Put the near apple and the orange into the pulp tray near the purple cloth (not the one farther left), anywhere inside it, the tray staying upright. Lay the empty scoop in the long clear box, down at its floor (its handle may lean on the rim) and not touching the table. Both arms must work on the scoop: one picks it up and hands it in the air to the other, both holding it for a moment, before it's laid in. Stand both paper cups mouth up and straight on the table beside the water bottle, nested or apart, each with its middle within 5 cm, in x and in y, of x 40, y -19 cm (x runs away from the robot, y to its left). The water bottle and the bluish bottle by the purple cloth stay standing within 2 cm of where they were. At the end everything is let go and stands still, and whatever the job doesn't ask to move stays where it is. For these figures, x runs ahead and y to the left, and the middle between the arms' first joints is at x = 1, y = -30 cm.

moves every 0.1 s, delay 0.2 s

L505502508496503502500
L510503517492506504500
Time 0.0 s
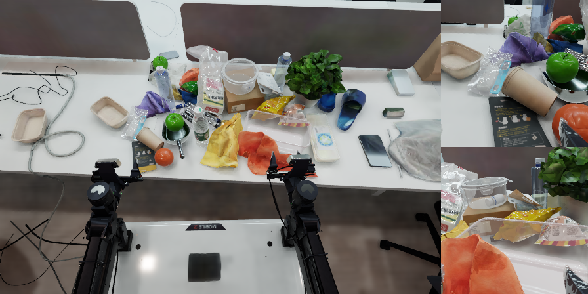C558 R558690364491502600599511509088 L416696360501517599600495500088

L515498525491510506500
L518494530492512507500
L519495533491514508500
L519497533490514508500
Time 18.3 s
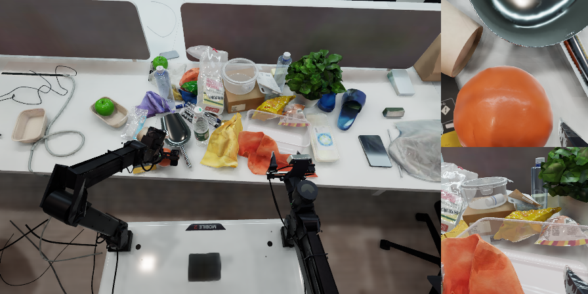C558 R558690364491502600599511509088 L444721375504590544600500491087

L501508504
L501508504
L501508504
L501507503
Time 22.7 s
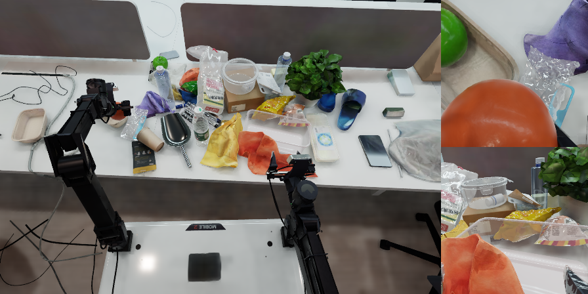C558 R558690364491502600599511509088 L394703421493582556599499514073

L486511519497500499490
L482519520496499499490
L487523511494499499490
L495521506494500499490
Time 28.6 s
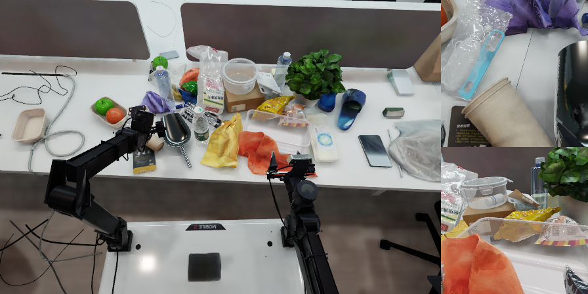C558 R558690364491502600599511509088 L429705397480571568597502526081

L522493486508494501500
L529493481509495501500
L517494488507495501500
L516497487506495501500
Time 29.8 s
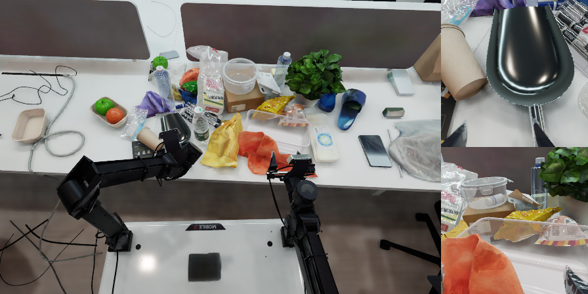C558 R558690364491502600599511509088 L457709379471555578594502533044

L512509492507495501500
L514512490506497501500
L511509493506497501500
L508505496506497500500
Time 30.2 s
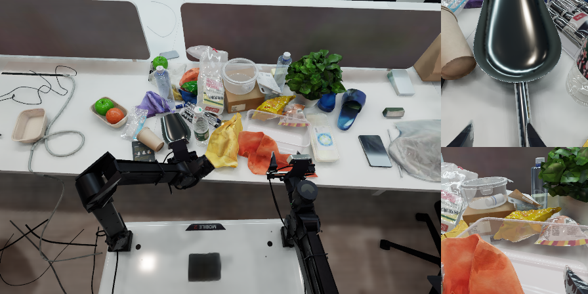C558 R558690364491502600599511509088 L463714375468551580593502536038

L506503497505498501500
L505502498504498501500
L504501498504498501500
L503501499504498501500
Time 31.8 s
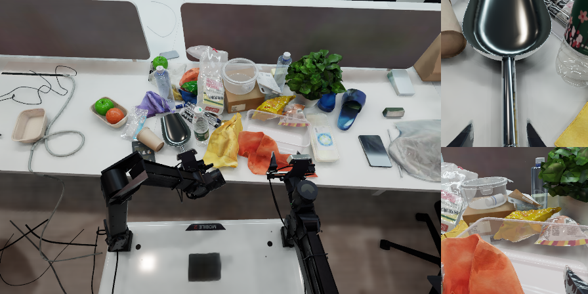C558 R558690364491502600599511509088 L469720371465545582592500539038

hold
hold
L502505503500499501500
L504510505500498502500
L501515507
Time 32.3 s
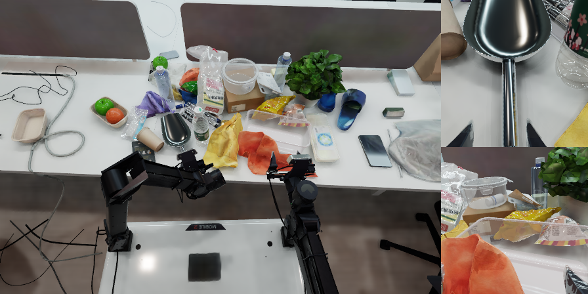C558 R558690364491502600599511509088 L470720372464544582592500540038

L498514507
L498512507
L498510506
L499507504
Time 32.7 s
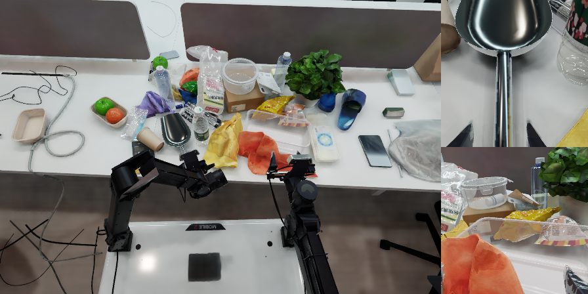C558 R558690364491502600599511509088 L470725374462544582591501541038

L499506503
L499507503
L498508503
L498509504
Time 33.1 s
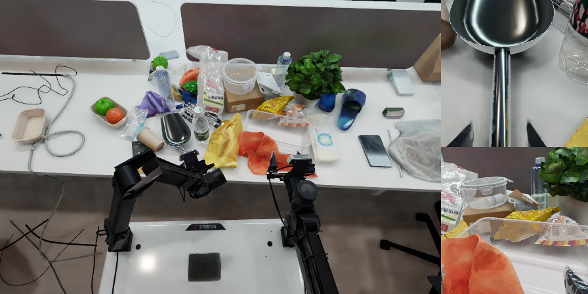C558 R558690364491502600599511509088 L469727375462543582591501541038

L499507503
L500504502499500500462
L500502500499500500462
L499501500499500500476
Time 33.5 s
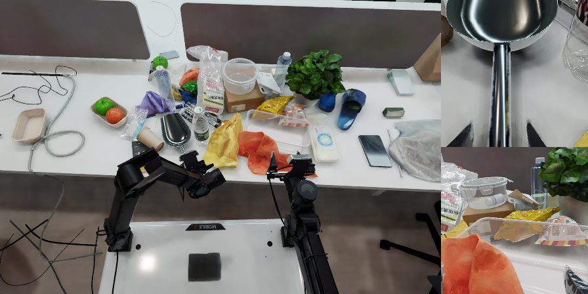C558 R558690364491502600599511509088 L469729376462543582591501541031

L499502500499500500484
L499502500499500500484
L499501500499500500484
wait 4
L499491499
L499480499
L495468498
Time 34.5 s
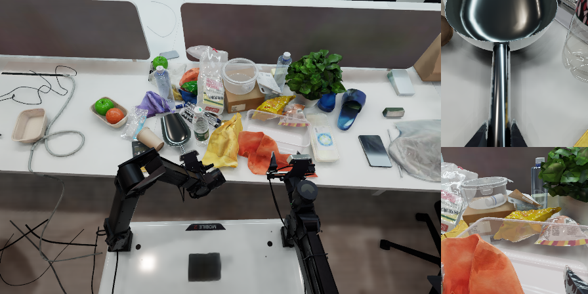C558 R558690364491502600599511509088 L469729376462544582591502541017

L491458498504501500490
L492462499505501501490
L489465497504502502490
L484464494504502502490
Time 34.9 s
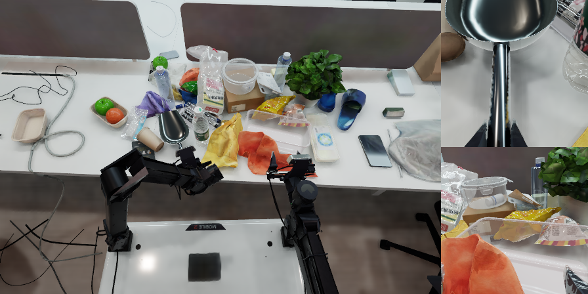C558 R558690364491502600599511509088 L467719374465547581592501539017

L483460494504503501490
R496495504496500501460 L484460495504503501490
R493490508492499502460 L485459495504503501490
R492484509492499503474 L486460495504503502490
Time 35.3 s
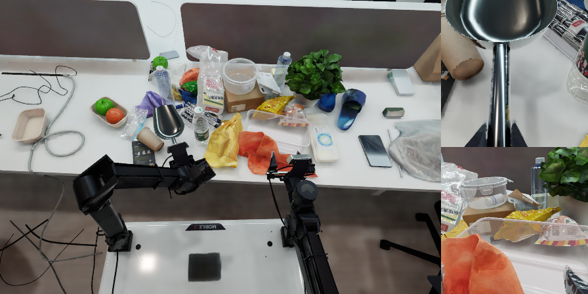C558 R558690364491504599599511509081 L462709371468547582594502535017

R491482511491500505493 L489459496505503502490
R489484513489500505500 L492457498505503502490
R488484513487500505500 L494454498506504501490
R493490508491500504500 L496467500505502501490
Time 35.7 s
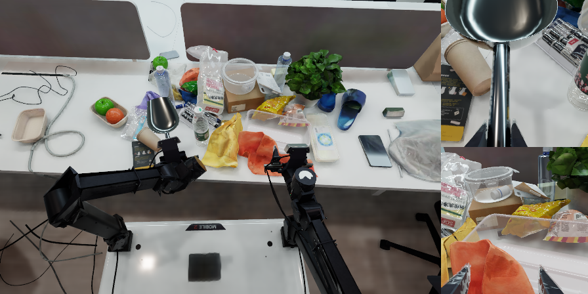C558 R553684369488518598598516509049 L457694369473545585595502530017

R493491508491500504500 L499467501506502501490
R490489510488499504500 L500461501506503501490
R487484512487499505500 L501451501508503500490
R492491507491499504500 L501463501507501500490
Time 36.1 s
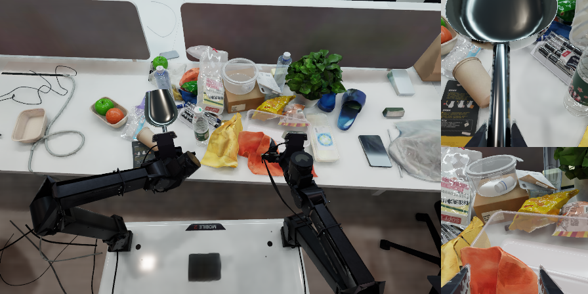C558 R550679372487528595598520508049 L456685368476543587597503525017

R492492507490499504500 L504466502506502502490
R489488509487499504500 L507460502507503503490
R486483512486499505500 L510451502509504503490
R491493506490499503500 L505464502508501502490
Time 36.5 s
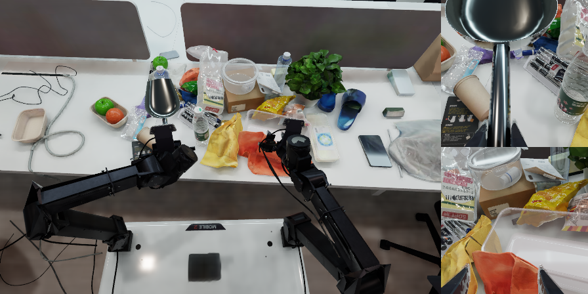C558 R547674376485541590597525505049 L459674368481540590598504519017

R491494505490499504500 L514476503507502505490
R488489507488499504500 L526482505506504507490
R485484510486498505500 L536481505507506507490
R490492505490499504500 L523482504507503504490
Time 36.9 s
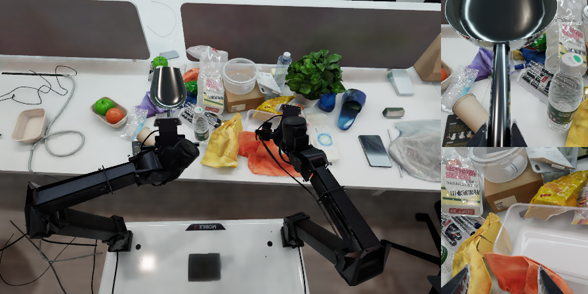C558 R543670380482552583596529502049 L464665369486536592599510512017

R489496502489499504500 L522486504507502504490
R485494503488499504500 L528489506507502505490
R482490505487498505500 L537493506506504507490
R488495501490499503500 L525491504505502503490
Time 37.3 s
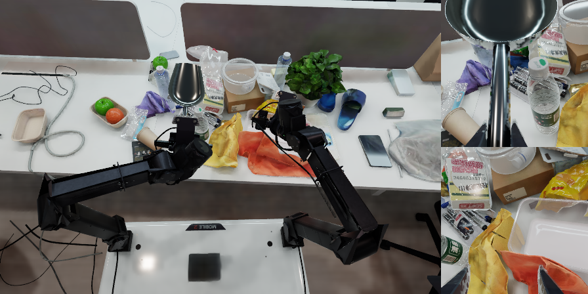C558 R538665384479562575594533499049 L475664370490532594598520503017

R486497499489499503500 L523492504506502503490
R481497499487499504500 L528495505507502504490
R477496499486499505500 L536500505507504505490
R485499497489499503500 L524496503506502502490
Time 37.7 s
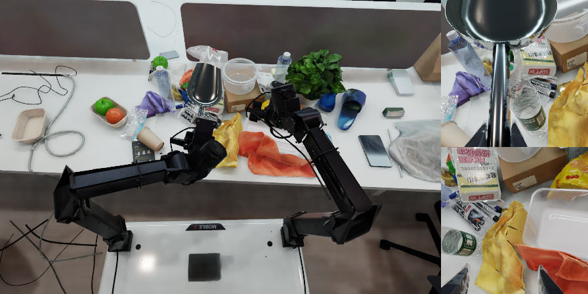C558 R532662386475571566593536496049 L486667372494530595595531496017

R484501495490499503500 L521495503506501500490
R481501494489499503500 L522496503507501500490
R479501494489499503500 L523499503506502501490
R483501494490500503500 L518498502506501500490
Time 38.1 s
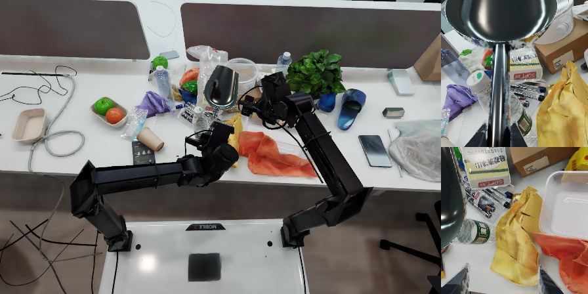C558 R525661386471578556592539492049 L496671374498527596591539491017

R488501494492500502500 L514495502505500499490
R489502494494500502500 L512494502505500498490
R490502495494500502500 L509493502504499498490
R490501495495500502500 L508492501504499496490
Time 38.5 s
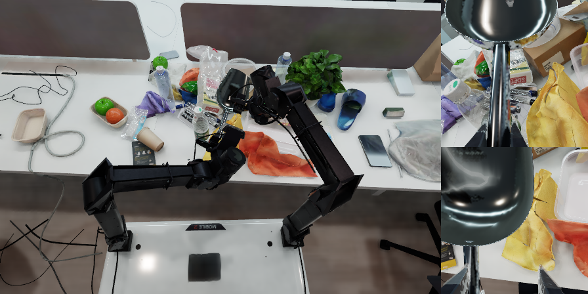C558 R519661385469582548591541489049 L503675375501524597588545488017

R492501495495499501500 L507492500504499496490
R492501495495499501500 L507491501504499496490
R492501496495500501500 L507492501503499497490
R493501495496500501500 L506492501503499497490
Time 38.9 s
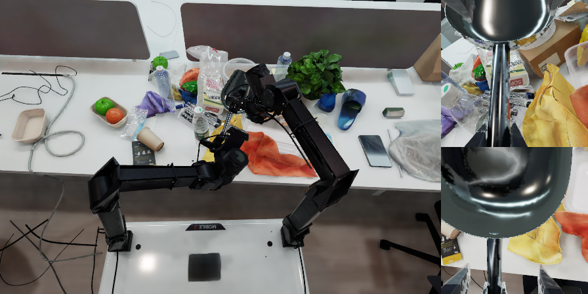C558 R515661384467584543590542487049 L506677375502523597587547487017

R496501496 L504490500503499496490
R499501496 L503489500503499495490
R500500497 L502489500503498494490
R500500497 L502489500503498494490
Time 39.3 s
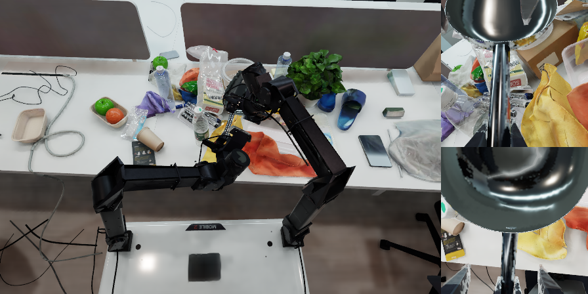C558 R513662384466585541590542486049 L507678375502522597586550486017

R500500497 L502489500503498495490
R499500497 L501489500503498495490
R500500498 L500491500502498496490
L499495500
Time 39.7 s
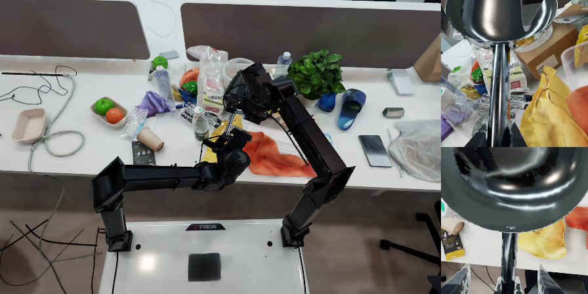C558 R513662384467585540590542486049 L508677375503521598587548487017

L500497500
hold
hold
hold
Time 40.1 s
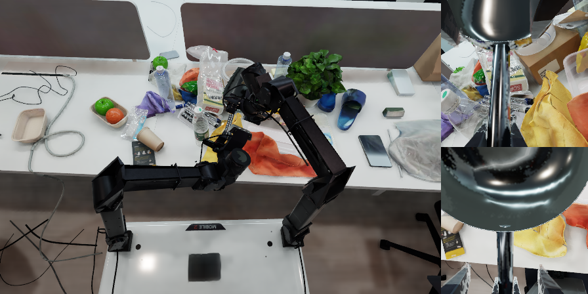C558 R513662383466586539590542486049 L508675375502520598588546489017

hold
R497505501
R493510502
R492514505
R493513507
R494511508
R494510507
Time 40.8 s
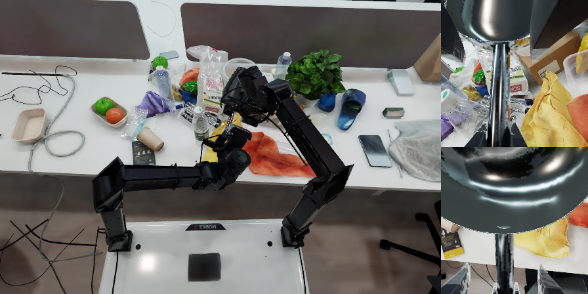C558 R511666384466586539590542486049 L508675375502520598588546489017

R496507505
R497506504
R496507504
R496509505
